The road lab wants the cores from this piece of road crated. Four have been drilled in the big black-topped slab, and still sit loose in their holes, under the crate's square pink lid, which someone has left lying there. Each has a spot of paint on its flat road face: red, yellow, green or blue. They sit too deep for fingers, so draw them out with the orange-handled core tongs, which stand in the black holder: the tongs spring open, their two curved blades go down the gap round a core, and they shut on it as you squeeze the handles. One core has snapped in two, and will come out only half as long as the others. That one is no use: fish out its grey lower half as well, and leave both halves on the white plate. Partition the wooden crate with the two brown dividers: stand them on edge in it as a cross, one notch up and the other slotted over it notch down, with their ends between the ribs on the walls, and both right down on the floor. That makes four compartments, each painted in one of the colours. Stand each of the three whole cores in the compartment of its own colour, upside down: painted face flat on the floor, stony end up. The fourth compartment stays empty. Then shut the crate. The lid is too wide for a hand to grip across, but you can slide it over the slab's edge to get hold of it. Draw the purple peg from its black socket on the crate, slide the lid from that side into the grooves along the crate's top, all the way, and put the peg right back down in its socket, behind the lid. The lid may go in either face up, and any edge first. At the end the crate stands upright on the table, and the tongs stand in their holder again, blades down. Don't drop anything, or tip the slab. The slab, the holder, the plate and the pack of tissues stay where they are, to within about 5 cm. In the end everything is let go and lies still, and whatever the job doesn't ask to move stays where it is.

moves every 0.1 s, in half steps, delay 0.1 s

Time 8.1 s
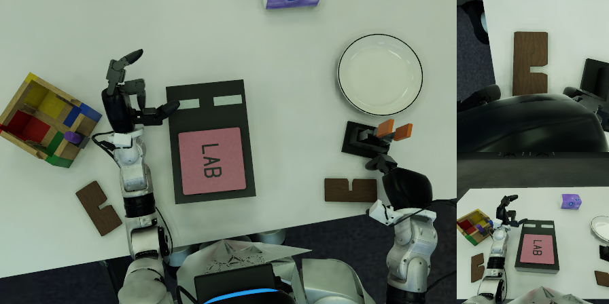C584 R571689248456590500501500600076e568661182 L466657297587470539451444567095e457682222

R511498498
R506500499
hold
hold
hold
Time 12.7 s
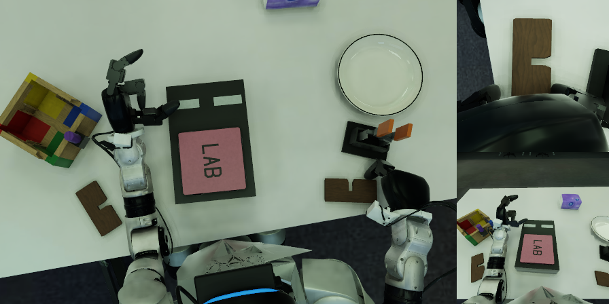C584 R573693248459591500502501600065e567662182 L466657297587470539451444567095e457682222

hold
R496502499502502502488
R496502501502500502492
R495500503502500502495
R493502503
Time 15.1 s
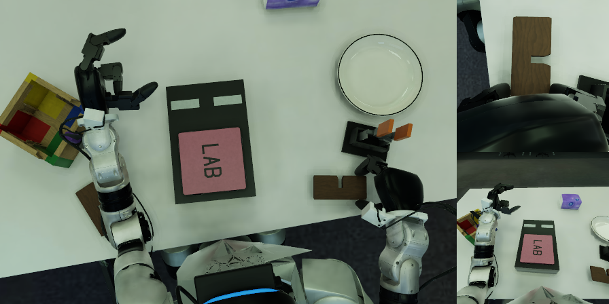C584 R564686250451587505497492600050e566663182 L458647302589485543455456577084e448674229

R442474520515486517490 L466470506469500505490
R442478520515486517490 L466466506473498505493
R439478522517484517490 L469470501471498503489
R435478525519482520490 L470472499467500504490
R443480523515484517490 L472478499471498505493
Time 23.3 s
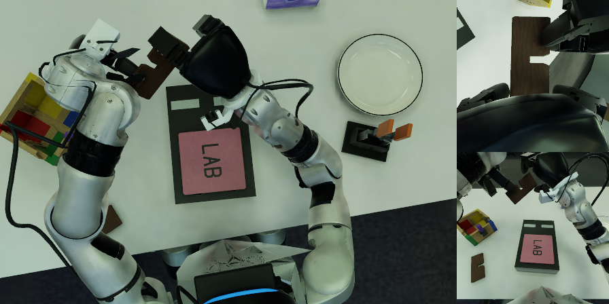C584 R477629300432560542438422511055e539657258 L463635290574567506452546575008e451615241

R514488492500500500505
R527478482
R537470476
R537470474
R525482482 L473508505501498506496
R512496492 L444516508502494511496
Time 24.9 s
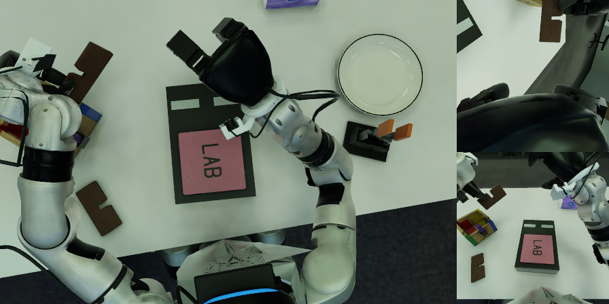C584 R484624296432560542438422511055e543657257 L427647289553583520431528567008e437623235

L433520478504486523496
L433518476504486525496
L433516474504486523496
L436518471504486523496
L440516471504486523496
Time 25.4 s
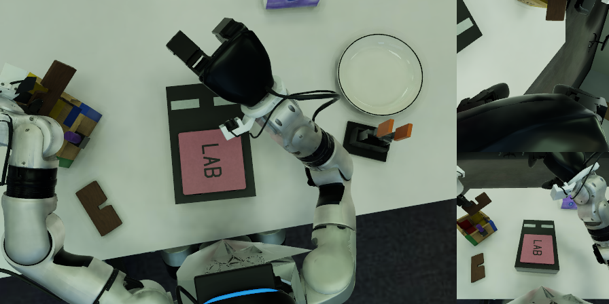C584 R484624296432560542438422510055e543657257 L412652283536590526420515559008e431627230

L448514475502488521496
L470504487504492515496
L477506490502494511496
L478512488502494511496
L474514485502494511496
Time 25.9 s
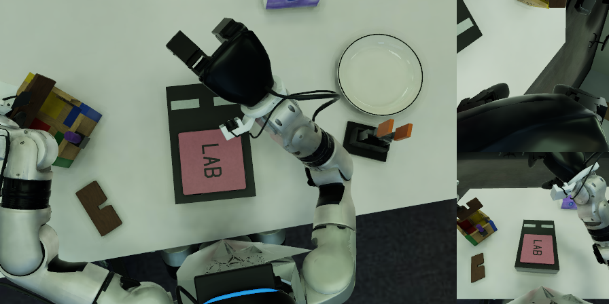C584 R484624295432560542438422510055e543657257 L404656278524593528416506553008e428630226

L480510488503494509496
L489508494503496505496
L494510497
L496512499
L496514499
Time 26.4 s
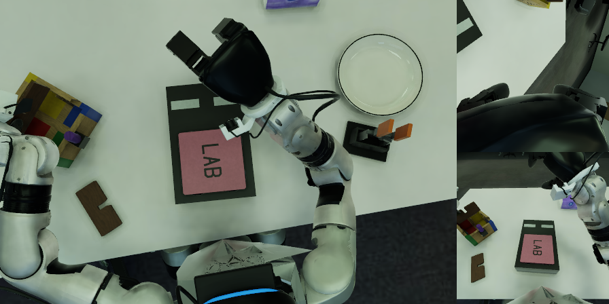C584 R484624295432560542438422510055e543657257 L401659277520594529414502551008e426632225

L496514499
L500510500
hold
hold
hold
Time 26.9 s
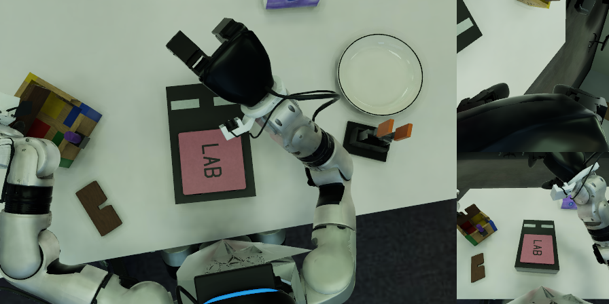C584 R484624295432560542438422510055e543657257 L401661277520593530414502551008e426634224

hold
L502506502
L502514502
L502518502498500498496
L504518503
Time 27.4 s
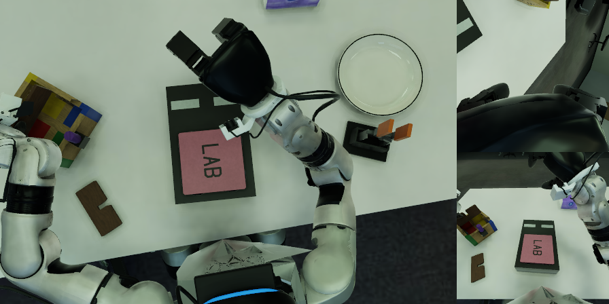C584 R484624295432560542438422510055e543657257 L401663277520593529414503551008e426635224

L498512498
L494506489
L495502493495500503496
L498500500491500507496
L499502504486500508496
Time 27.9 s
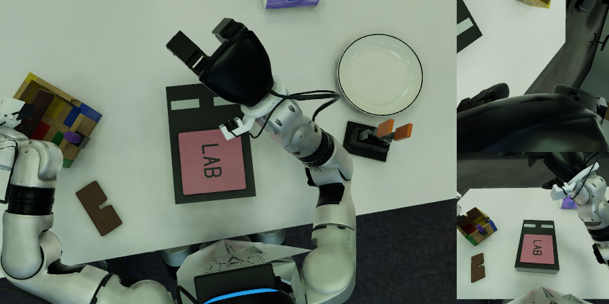C584 R484624295432560542438422510055e543657257 L402665276521594527414504551008e426635225

L498504502486498510496
L498504502486498510496
L498504502486498512496
L498508502488500508496
L496514499493500505496
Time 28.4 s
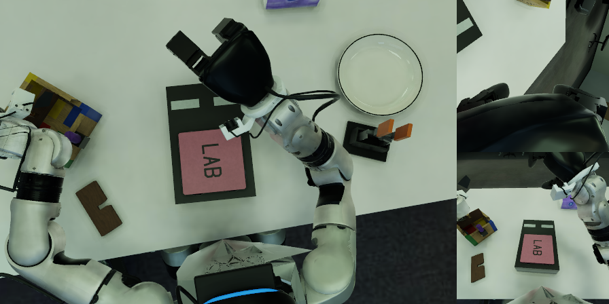C584 R484624295432560542438422510055e543657257 L402667277515597517414504551008e428635228

L496518499
L498520500
L500520502502500500496
L500524502
L502526502
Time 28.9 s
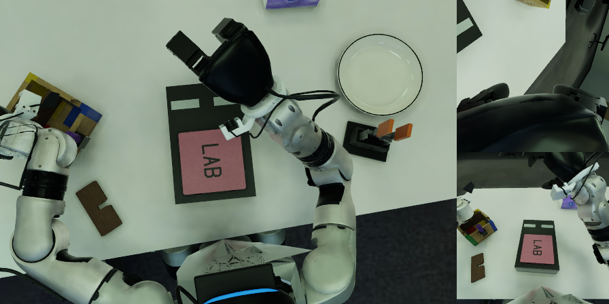C584 R484624295432560542438422510055e543657257 L401672277514598517414504550008e428638229

L502528502503500496496
L502526502
L502522502
L502518502
L502516500
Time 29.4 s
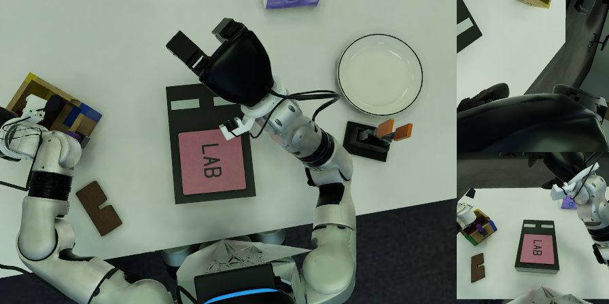C584 R484624295432560542438422510055e543657257 L402677277515597518414504550008e428642228

L502516500
L502518500
L502516502
L502510500
hold
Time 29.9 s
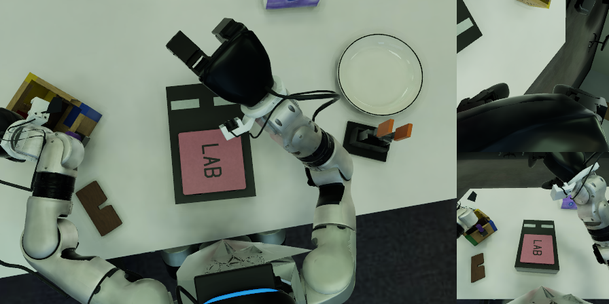C584 R484624295432560542438422510055e543657257 L402680277515597518414504550008e428644228

hold
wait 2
L500500500500500498518
L500500500500500498518
L500500500500500498512
L498498500500500500510
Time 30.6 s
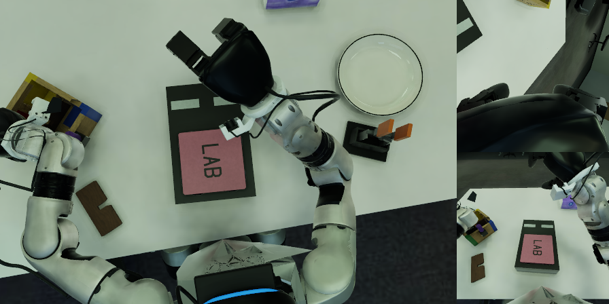C584 R484624295432560542438422510056e543657257 L402681277516597518414505551013e428644228

L498498500500500500508
L498498500500500500507
L498498500500498502506
L498498500500498502505
L500474500500502502505
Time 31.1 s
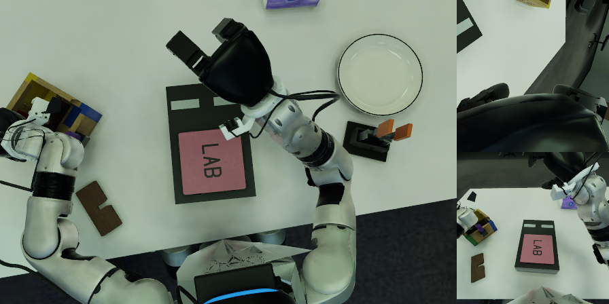C584 R484624295432560542438422510056e543657257 L402681277516597518414505550016e428642228

L504450503500506500505
L508432501500514500509
L510430500498522502509
L518430499496534501514
L526432501496542499513
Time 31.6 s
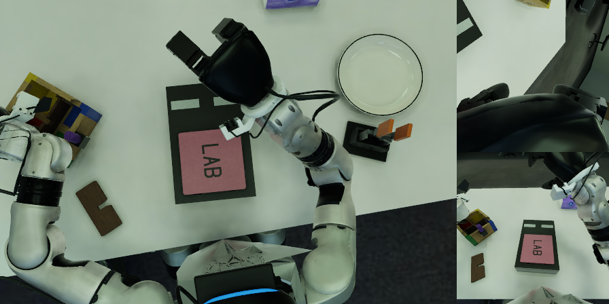C584 R484624295432560542438422510056e543657257 L402667277518597518418505557019e427635226

L531438497496546499516
L533444496496546499514
L536452492496548499517
L536458490498548500514
L539466486498548500517
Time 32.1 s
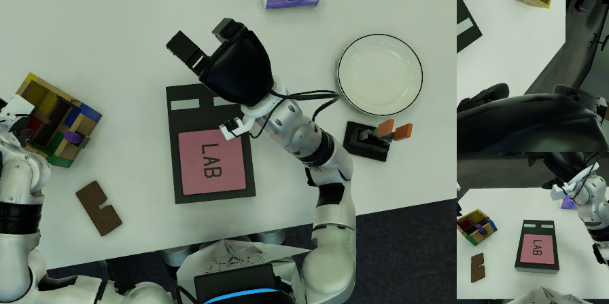C584 R484624295432560542438422510056e543657257 L408653275523597508443506582033e425627216

L543470485500550498515
L546480482503550496518
L548486480503550496515
L548494480503550496517
L547500478505550497514
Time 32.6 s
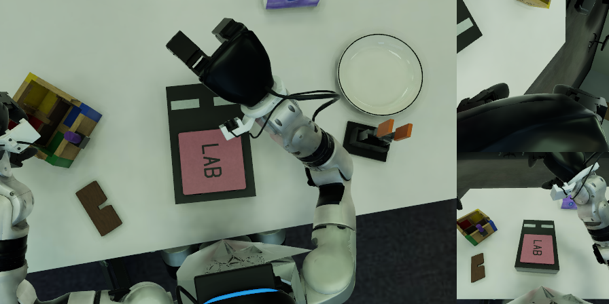C584 R484624295432560542438422510056e543657257 L416648269525597500475507596048e423625206

L543508475505550497517
L543512473504550499515
L543520473504550499517
L540528470504550499514
L536536470505550497512
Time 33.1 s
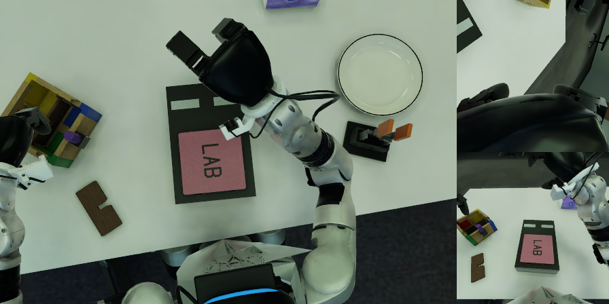C584 R484624295432560542438422510056e543657257 L422652262523597494509504600062e424624197

L534540469505550497509
L530546469504548499508
L526550468504548501507
L518556469506546501506
L511560470506546501505
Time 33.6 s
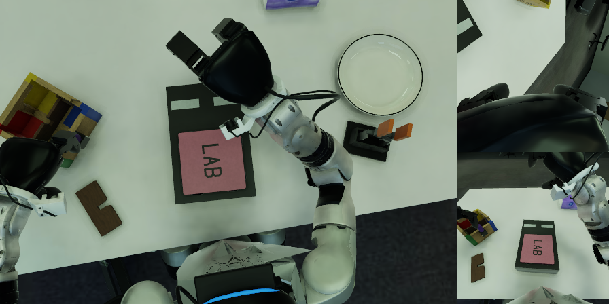C584 R484624295432560542438422510056e543657257 L427661256520598490540501592067e425624192

L504564468504544503505
L499568469504544503505
L496568475502542502505
L492562478502536502505
L491550484502528502505
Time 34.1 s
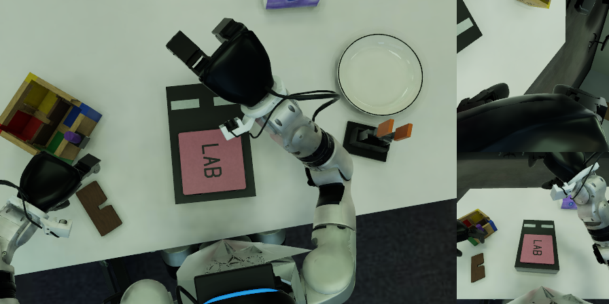C584 R484624295432560542438422510056e543657257 L427676249512599488571500571067e424626196

L490540488502522500505
L491532492502518500505
L491528492500514500505
L493522495500510500505
L495520495500508498505
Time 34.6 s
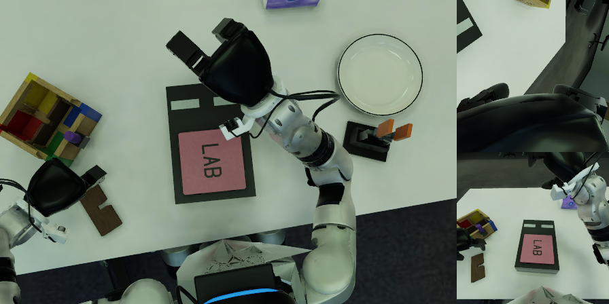C584 R484624295432560542438422510056e543657257 L425683247508599487580501560067e423628200

L496518497500506498505
L496518497500506498505
L496516497502506498500
L498512498
L500508500
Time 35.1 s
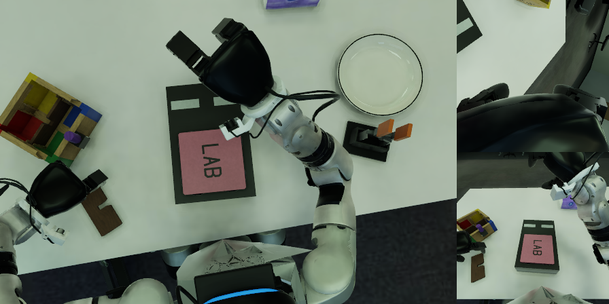C584 R484624295432560542438422510056e543657257 L424687246506599487584502555067e422629202

L502504502
L502502502
hold
hold
hold
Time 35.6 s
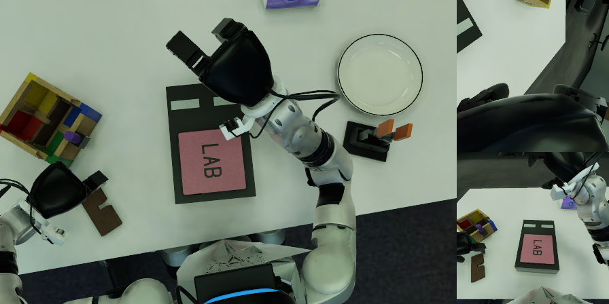C584 R484624295432560542438422510056e543657257 L424687246506599487584502554067e422630202

L504500503
L502498502
hold
hold
hold
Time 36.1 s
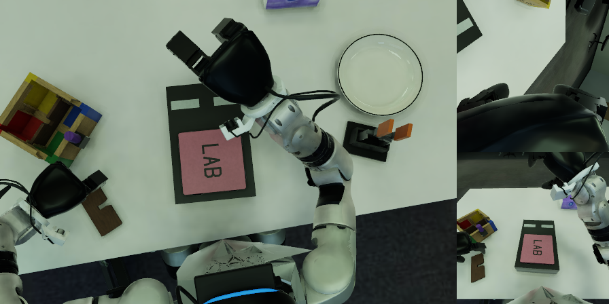C584 R484624295432560542438422510056e543657257 L424687246507599488583501555067e422630202

L502508502
L502516502
L500514502
L498514500
L496516497
L498518498
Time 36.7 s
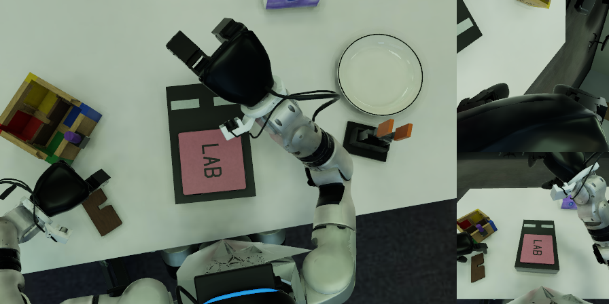C584 R484624295432560542438422510056e543657257 L425690247509599488583499555067e422631203

L496518497
L496520497
L496520497498500502500
L496512497498500502481
L495506495498500502481
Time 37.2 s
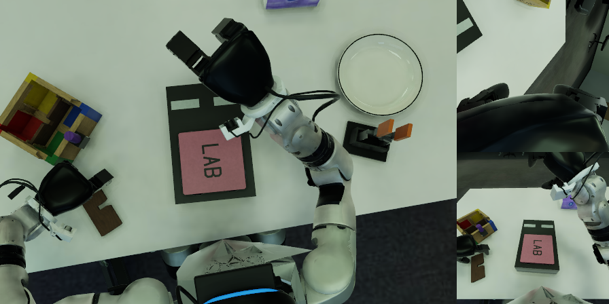C584 R484624295432560542438422510056e543657257 L425693247509599488583499555066e421632204

L495504495498500502487
L497504495498502502494
L497504493
L497504493
L499502496
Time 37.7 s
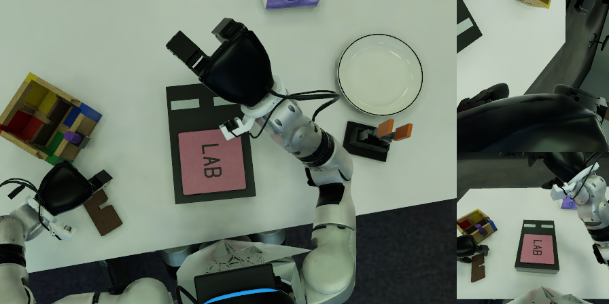C584 R484624295432560542438422510056e543657257 L425693246509599488584499555054e421633205

L498502498500500502488
L498502498500500502488
L500500498500500500492
L500500500500500500495
L500500500500500500495
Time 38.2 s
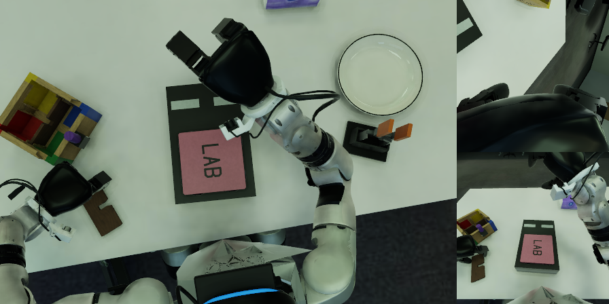C584 R484624295432560542438422510056e543657257 L425693246508599488583500555049e421632205

L500500500500500500495
L500500498500500500505
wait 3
R509522483498492510496 L505476505498498498500
R518544467499484520500 L510452510498494498500
R517540460501482520500 L514448515501492496500
